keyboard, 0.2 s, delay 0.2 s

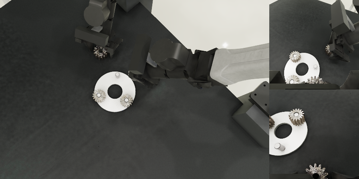R -114 826 302, -23 72 -65, -94 0 33, 74. L 6 721 196, -77 61 18, 23 0 97, 40. Camera 846, 0 98 20, 100 0 0

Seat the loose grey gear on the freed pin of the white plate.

R> r17 s1 x1 L> a11 f9 w4 x13
